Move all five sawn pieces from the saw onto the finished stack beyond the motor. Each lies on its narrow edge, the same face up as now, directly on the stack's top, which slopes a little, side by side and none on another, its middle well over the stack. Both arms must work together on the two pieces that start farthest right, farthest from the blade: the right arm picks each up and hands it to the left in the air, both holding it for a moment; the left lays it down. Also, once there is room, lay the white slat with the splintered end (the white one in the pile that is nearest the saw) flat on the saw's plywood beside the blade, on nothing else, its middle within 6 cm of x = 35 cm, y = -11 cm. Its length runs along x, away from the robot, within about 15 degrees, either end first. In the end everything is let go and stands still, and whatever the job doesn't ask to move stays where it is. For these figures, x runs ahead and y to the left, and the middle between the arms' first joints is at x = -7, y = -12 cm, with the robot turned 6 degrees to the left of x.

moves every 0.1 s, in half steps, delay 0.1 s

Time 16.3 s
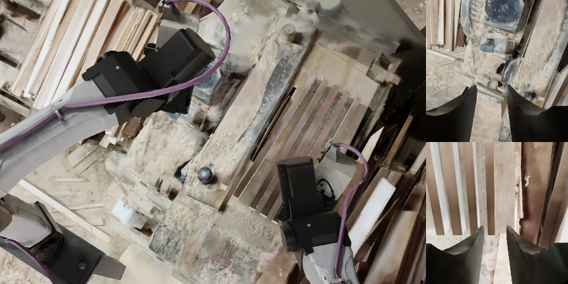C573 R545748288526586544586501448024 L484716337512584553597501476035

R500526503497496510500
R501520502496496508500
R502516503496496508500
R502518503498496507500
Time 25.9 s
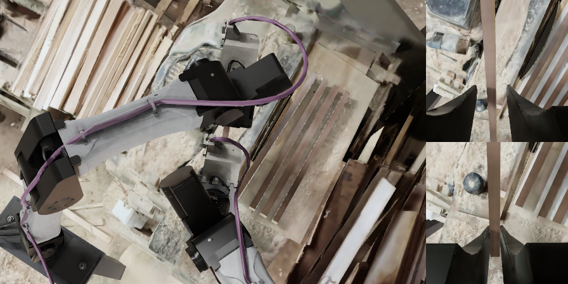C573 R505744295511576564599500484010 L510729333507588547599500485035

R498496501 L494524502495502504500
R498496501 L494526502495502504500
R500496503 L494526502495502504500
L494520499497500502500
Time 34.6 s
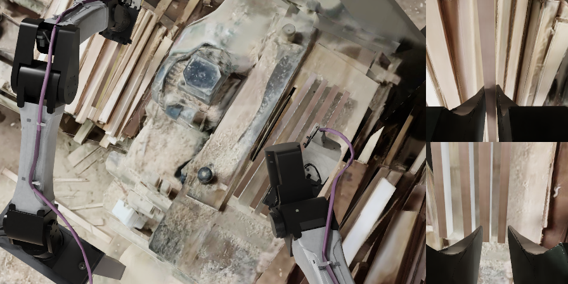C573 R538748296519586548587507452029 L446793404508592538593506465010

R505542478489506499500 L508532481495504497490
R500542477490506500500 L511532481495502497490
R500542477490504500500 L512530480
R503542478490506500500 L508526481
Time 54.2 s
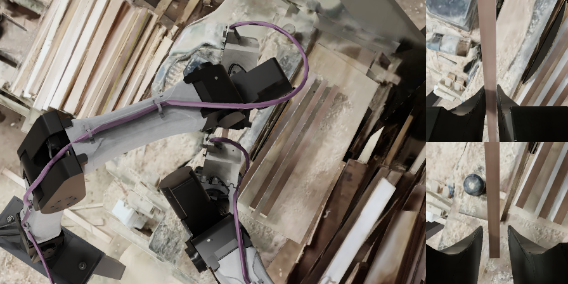C573 R505744295511576564599500483029 L509733333505588547599502486011

L501496502
L501496502
L501496502
R501474482501500502500 L501496502
R499452463502500503500 L501496502
R501448446504500505500 L495484529499504496490
R504446441508500507500 L491474556498506494490
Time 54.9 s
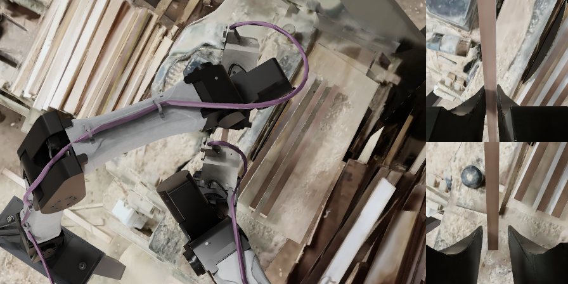C573 R505743292512577563599498484029 L510733333505588547599502486011

R509462450507502505500 L492470560497508492490
R527476463501506504500 L476470563498510491490
R546484474499510506500 L463476553497514492490
R557484478498514507500 L446478548496516495490
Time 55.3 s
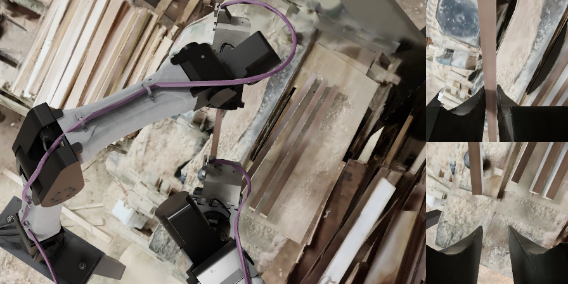C573 R505738284510576565599500485029 L506731343507588547599500486011

R573476476498514507500 L433480548496516498490
R581474474497514505500 L439480551498518494490
R582476471497512505500 L445486546496518495490
R579476471497512505500 L448504544493518498490
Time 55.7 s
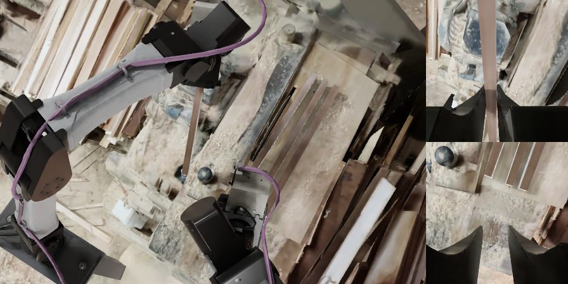C573 R516736281514577563597501477029 L496731353508588546599500483011

R578480466495512504500 L451516541490520500490
R580480465495512504500 L451524544488518502490
R559484474497508505500 L465522533491516502490
R559484474497508505500 L467516539493516501490
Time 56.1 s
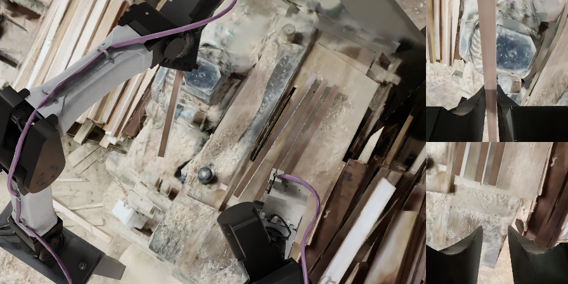C573 R528733276518578560595501469029 L486733361508590544598501480011

R563486470495508504500 L466510547495518497490
R574486464495510504500 L458500564498516494490
R551486475498506504500 L474494551499514493490
R547488476498504504500 L476496550499516493490
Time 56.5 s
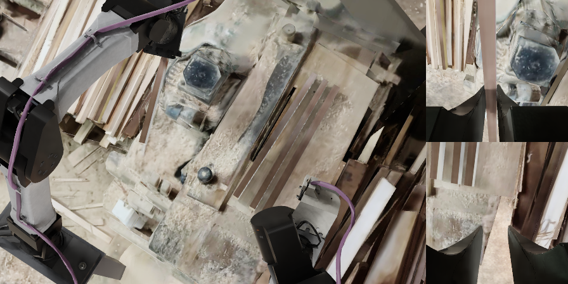C573 R538731273521579558593502463029 L478735368508591542597502477011

R550490473495506504500 L472498555499518493490
R561490467494508502500 L461504567498518494490
R544490475497504502500 L468500553499514496490
R540490476497504502500 L471506551499516496490
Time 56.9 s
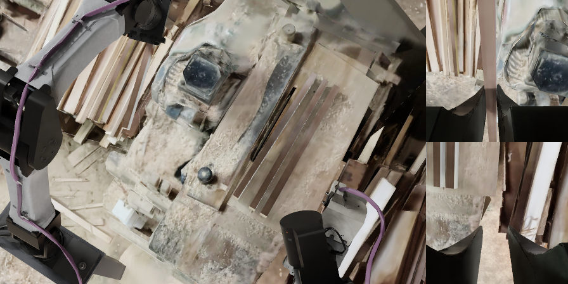C573 R546729270524580555591502458029 L470737376509591540596502473011

R543492474495504504500 L469508555499518493490
R550490470495506504500 L463514563499520493490
R537492476 L467510554499516493490
R535486480500502503500 L470516552501514494490
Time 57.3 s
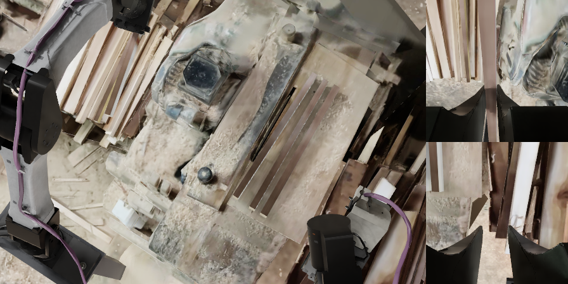C573 R553727267526580553588502453029 L463741383510592538595502470011

R539480482501502504500 L472520555502514493490
R548470483502506503500 L466530563502514493490
R533472490505502503500 L470522549501510494490
R531472491505502503500 L473528547501510494490
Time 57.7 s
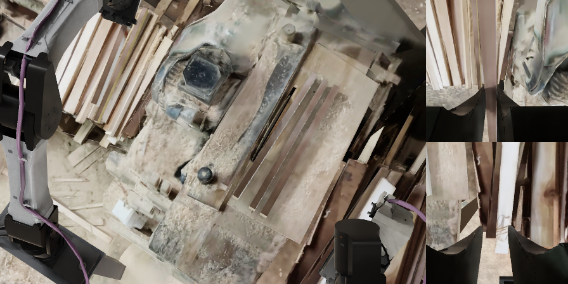C573 R560726264528581551586502449029 L456747390510593536594502467011

R534470488505502503500 L476532550502510493490
R542468485504504502500 L472544558502508493490
R530468489505500503500 L475536543501508494490
R529468492507500502500 L478542540501508494490
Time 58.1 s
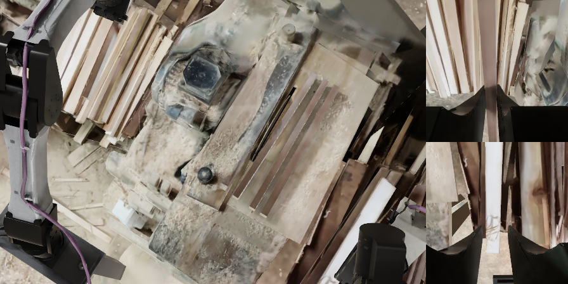C573 R566725262530582549584502446029 L450755396510593535594503466011

R531468491507502502500 L481544543503508495490
R538466487504504502500 L477556549503506495490
R529466492507500502500 L480546536501506494490
R526468495507500502500 L480548533501506494490
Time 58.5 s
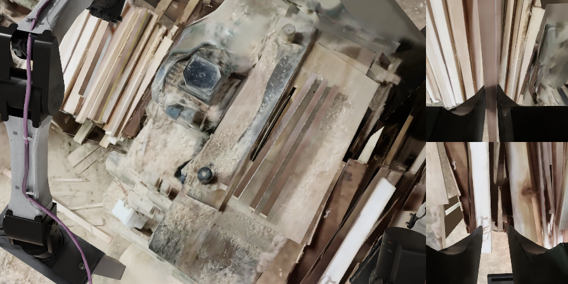C573 R571724259532583547582501443029 L445764401509593534594504466011

R525470493507500502500 L483548539503506495490
R529468492507502502500 L479558545503506495490
R521470494506500501500 L484548531501506494490
R516478498504498502500 L486554524501506494490
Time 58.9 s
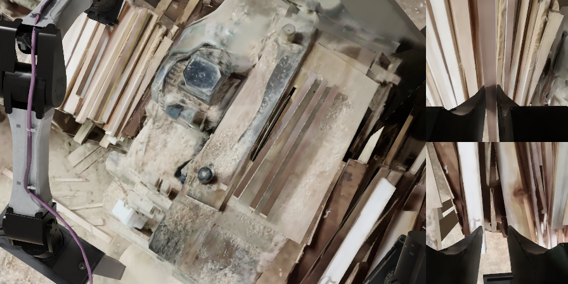C573 R576722258532583546580501440029 L442774404508594534594505466011

R516486500500498503500 L490558523502506493490
R520494502498500504500 L489572519502506493490
R515494503 L491562507498506494490
R511490501 L491568492495504494490
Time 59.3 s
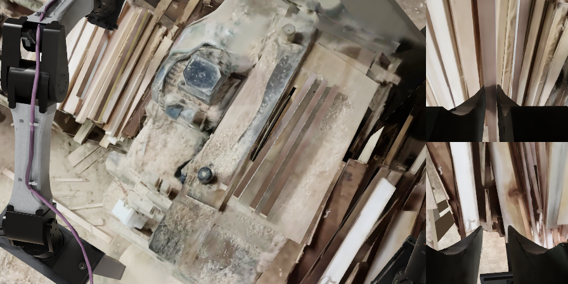C573 R579723257533584543580500440029 L439784408507593536594506465011

R510484503502498503500 L495572481492504493490
R510484503 L496580472489504493490
R510482503 L496576470488504494490
R504488502504500502500 L494566477491504495490
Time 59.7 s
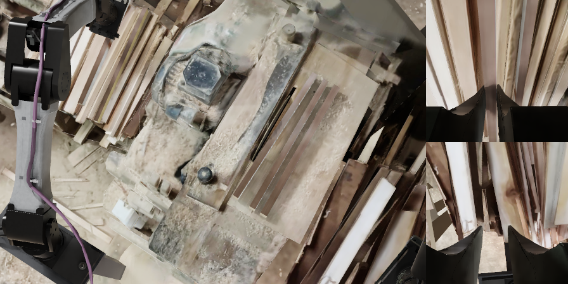C573 R580723257532585542580500439029 L439793406507594534594506465011

R502492503 L492552486496504495490
R500496503503502500500 L491544489
R500500503 L490542487496502498490
L490536487496502498490
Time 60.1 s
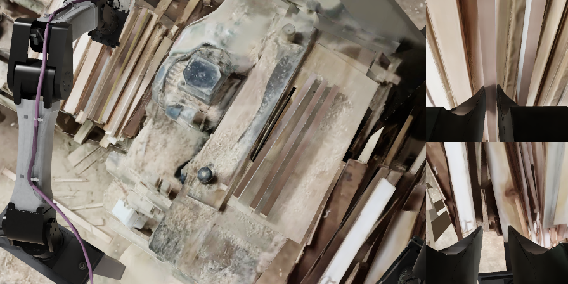C573 R580723257532585542579500439029 L438800405507594534593506465011

L497532487495502497490
L503528488495502497490
L506528488495502497490
L510528490496502495490
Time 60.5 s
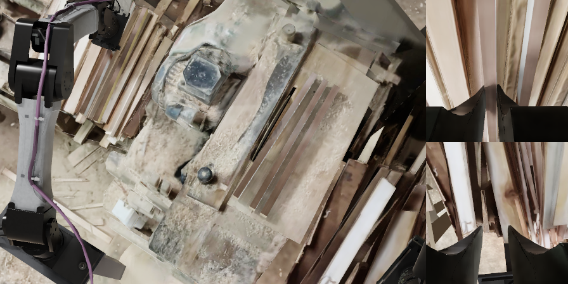C573 R581723257533584542579500439029 L438802404507594533593506465011

L510526490496502495490
L508522488496502495490
L507522487495502497490
L507522487495502497490
